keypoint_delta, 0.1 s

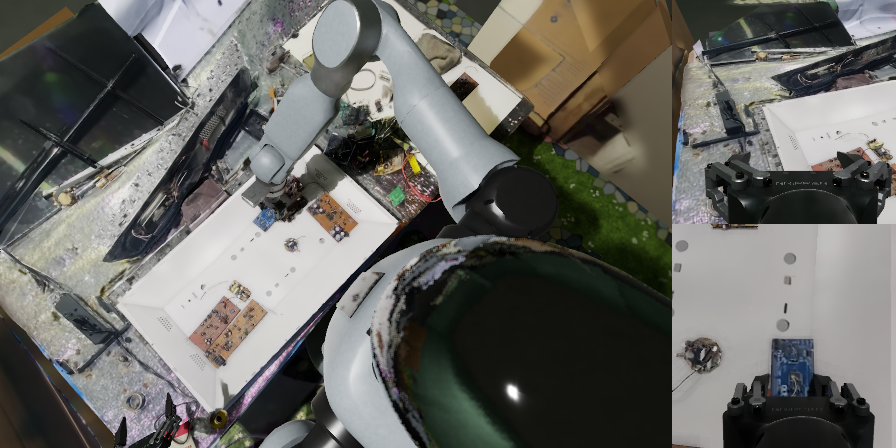R -202 1053 270, -20 96 -17, -78 -5 63, 53. L -415 853 -209, -38 60 70, 88 -1 48, 102. Camera 1076, 0 97 22, 100 0 0

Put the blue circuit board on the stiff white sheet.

R501500501489499508510501491
